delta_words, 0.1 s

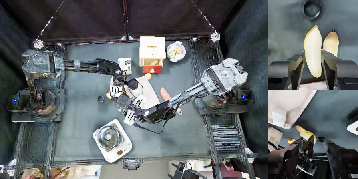R -34 844 230, -46 78 43, -52 15 -84, 44. L -114 915 313, -11 95 -29, 0 29 96, 22. Camera 951, 0 93 36, 100 0 0

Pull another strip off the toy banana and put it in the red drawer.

R open 1 L left 18 up 6 near 27 ccw 3 tipleft 3 close 10
